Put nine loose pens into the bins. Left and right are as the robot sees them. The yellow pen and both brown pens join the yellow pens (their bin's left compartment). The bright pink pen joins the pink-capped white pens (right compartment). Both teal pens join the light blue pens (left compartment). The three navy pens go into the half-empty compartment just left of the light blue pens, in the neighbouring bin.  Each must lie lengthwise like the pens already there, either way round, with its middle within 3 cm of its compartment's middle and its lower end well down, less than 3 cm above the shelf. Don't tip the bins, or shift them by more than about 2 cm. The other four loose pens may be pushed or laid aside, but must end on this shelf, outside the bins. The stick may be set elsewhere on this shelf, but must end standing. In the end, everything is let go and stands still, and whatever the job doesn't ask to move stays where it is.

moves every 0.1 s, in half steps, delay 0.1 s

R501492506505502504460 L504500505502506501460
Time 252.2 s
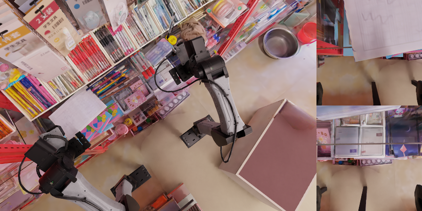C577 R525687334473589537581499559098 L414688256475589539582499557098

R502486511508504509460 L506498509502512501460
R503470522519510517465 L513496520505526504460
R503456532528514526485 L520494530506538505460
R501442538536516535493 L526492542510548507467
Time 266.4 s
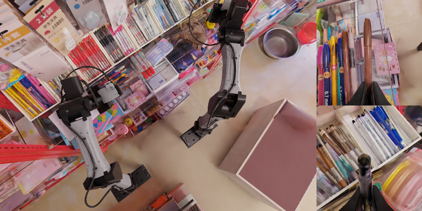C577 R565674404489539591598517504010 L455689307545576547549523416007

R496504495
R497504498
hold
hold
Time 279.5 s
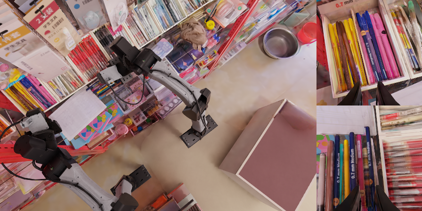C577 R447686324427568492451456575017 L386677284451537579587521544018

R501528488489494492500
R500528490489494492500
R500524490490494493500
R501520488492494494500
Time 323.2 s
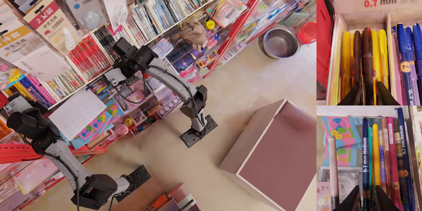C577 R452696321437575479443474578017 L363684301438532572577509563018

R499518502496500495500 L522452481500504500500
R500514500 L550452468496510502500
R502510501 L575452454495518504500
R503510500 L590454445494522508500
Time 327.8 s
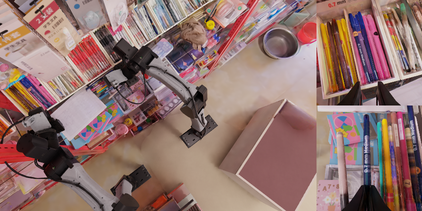C577 R454697320439576477442477578007 L389677286454537581589516543018

R505432496513500520494
R504436495511498518494
R501450498511498516494
R496468499507498510494
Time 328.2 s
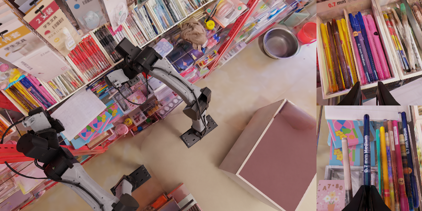C577 R455691319435573480444471577007 L389677286454537581589516543018

R493484502502498507494
R493492502
R496498502
R496502499
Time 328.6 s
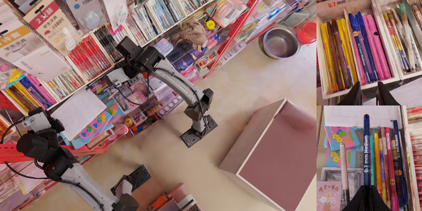C577 R455688319433572482444467577007 L389677286454537581589516543018

R497506498
R498506499
R497506500
R499506502
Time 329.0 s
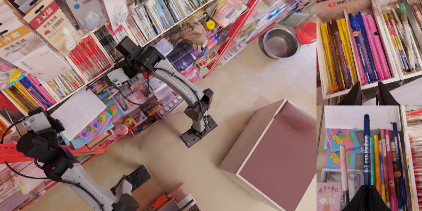C577 R455688319433571481444467576007 L389677286454537581589516543018

R497506500
R499508502
R499508502
R499506502
R499506502
hold
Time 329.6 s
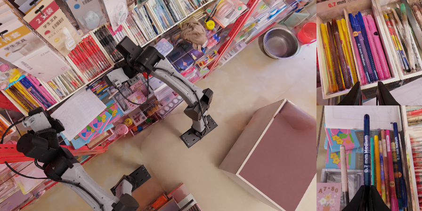C577 R454689319433572481444468576007 L389677286454537581589516543018

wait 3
R506496502500506503494
R512492507500514507494
R522486514496526515494
R531470521496536522494
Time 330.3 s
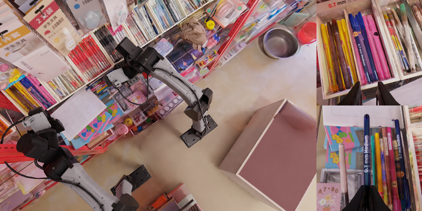C577 R455692319433571481446470579007 L389677286454537581589517543018

R536450532497546530494
R532442537499550534494
R528446539498552536494
R527452543497552533494
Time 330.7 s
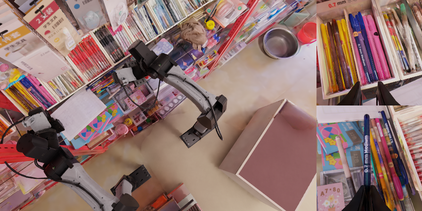C577 R462688321422562494467467589007 L389677286454537581589517543018

R530454550497554533494
R532454554497556533494
R535454557496558535494
R538450559496558535494
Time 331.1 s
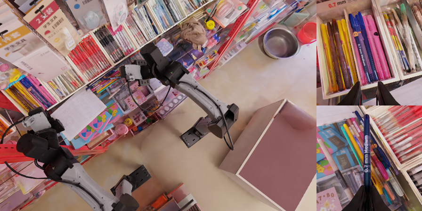C577 R466685326416553511492468595007 L389677286454537581589517543018

R542450564498558536494
R545450569498558536494
R549452578498558536494
R553452583498558536494
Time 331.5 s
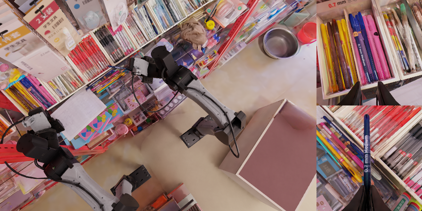C577 R472682334415542530520473594007 L389677286454537581589517543018

R556452588498558536494
R559454590498558536494
R562452590499556537494
R563454588499556537494
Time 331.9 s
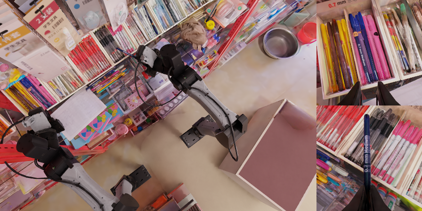C577 R480679347420534550546480587007 L389677286454537581589517543018

R565452587499556537494
R566450588501556538494
R550458566503544530494
R543470573502540527494
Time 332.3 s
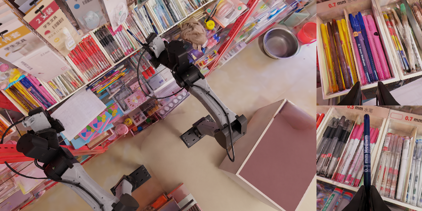C577 R488675358430525567566489574007 L389677286454537581589517543018

R538478582500538523494
R539480590500538523494
R530472596503532520494
R517456596508524519494
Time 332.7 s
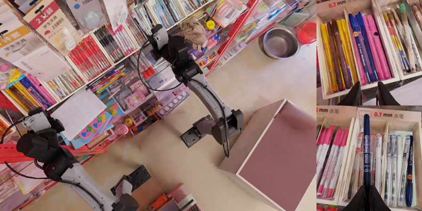C577 R491678370438525574576497565007 L389677286454537581589517543018

R509450600511520518494
R511456571511516516494
R507468560510512513494
R504472554510510510494
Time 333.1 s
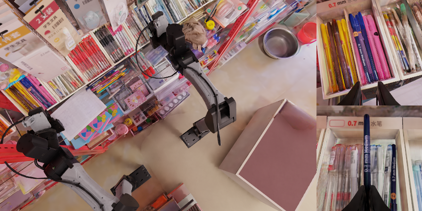C577 R491677382441523577579499561007 L389677286454537581589517543018

R501470558510508510494
R505486544507508508494
R505492526505508506494
R506494515505506506494
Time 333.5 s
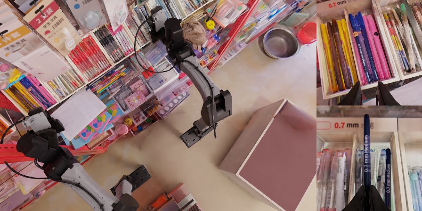C577 R490679388442524578580499560007 L389677286454537581589517543018

R506492512506506505494
R506496512505506504494
R506502512505506504494
R506506512503506502494
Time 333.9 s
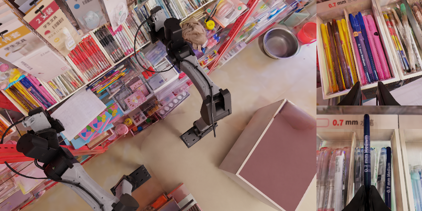C577 R489680389442524578580499560007 L389677286454537581589517543018

R506508512503506502494
R506510512503506502494
R507506510503506502494
R508502509503506502494
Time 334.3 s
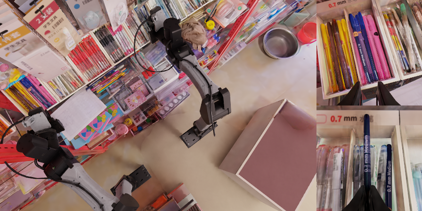C577 R489682390442525577580500560007 L389677286454537581589517543018

R508500509505506504494
R508498509505506504494
R508498509505506504494
R510500507503508502494
R510500507503506502494
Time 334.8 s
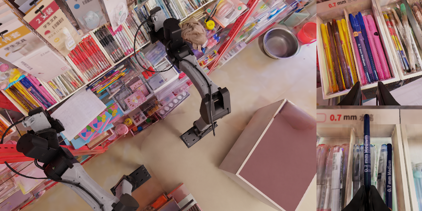C577 R489682390442524578580499560007 L389677286454537581589517543018

R508498506503506502494
R506494505502506504494
R505494504
R503496502
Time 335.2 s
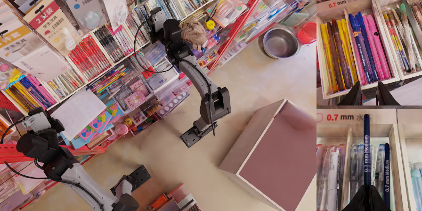C577 R489682390443523579581500558007 L389677286454537581589517543018

hold
hold
hold
hold
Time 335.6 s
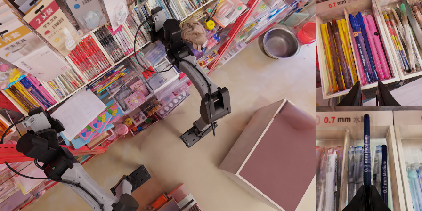C577 R490682391444522580582500557007 L389677286454537581589517543018

R500500497498498499514
R500500497498498499511
R500500497500498497508
hold
hold
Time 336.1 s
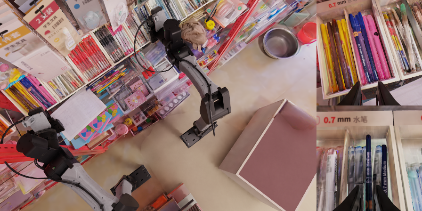C577 R490682391444522580582500557017 L389677286454537581589517543018

hold
R506476485
R511452473500496497500
R514448442504488495500
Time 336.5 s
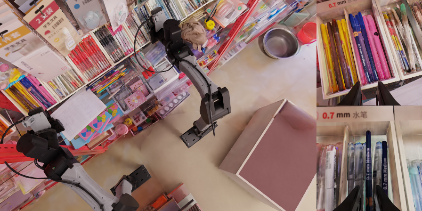C577 R490684390444526579582501557017 L389677286454537581589517543018

R516444416509482492500
R515456398510476490500
R508484420507480490500
R495508424502476487500
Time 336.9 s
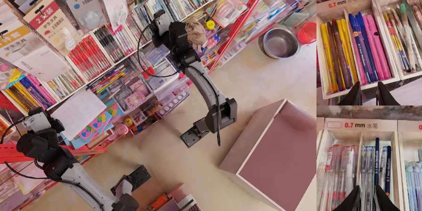C577 R493674378439523576577496563017 L389677286454537581589517543018

R488520420501470483500
R485520411500468480500
R475508403504460478500
R461504400508454476500
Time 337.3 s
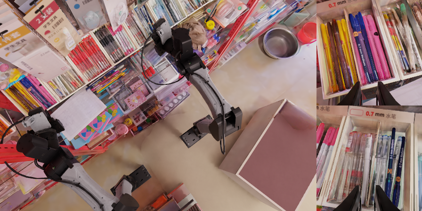C577 R493676368433529568569490572017 L389677286454537581589517543018

R464510422505462481500
R457514427504460478500
R452510428505456476500
R441502420509450474500
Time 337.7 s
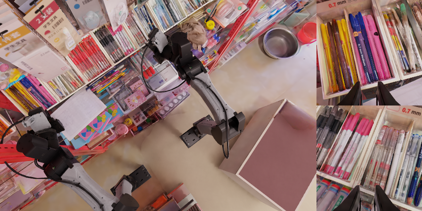C577 R488679358425536555553483583017 L389677286454537581589517543018

R435498418509446474500
R435512420509446472500
R438522423506446469500
R440528424506446469483
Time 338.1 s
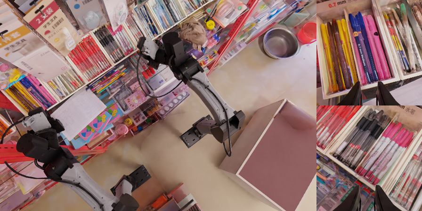C577 R478677347418543537528473592017 L389677286454537581589517543018

R441526425506446469483
R443530426506446469496
R446532429507444470500
R449536431506444472500
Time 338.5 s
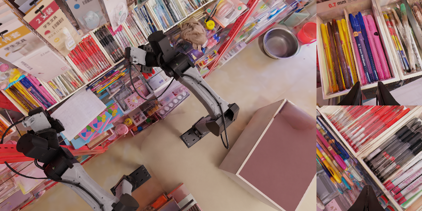C577 R468680338418554519500467594000 L389677286454537581589517543018

R451538432506444472500
R452540434506444472500
R456538436506448472500
R472532448503458480500
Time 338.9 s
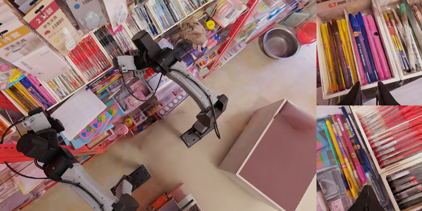C577 R459684331423563502472464589000 L389677286454537581589517543018

R481534455500466480500
R486534462498472483500
R483532467496474485500
R484530468495478486500
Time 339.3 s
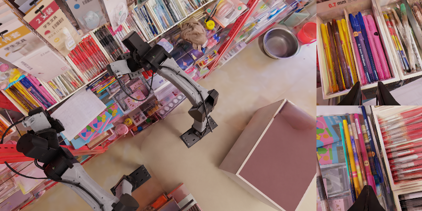C577 R455687328428569494458464584000 L389677286454537581589517543018

R489528474493484490500
R494526478493488492500
R495524484492492494500
R492526484492492494500
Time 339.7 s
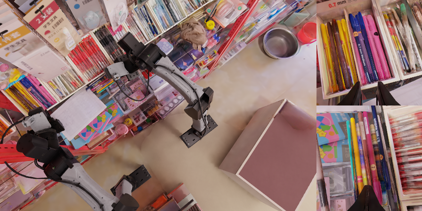C577 R454689327431572491454466582000 L389677286454537581589517543018

R491530486490492493500
R491528486490492493500
R495520484492494494500
R496510482492494497500
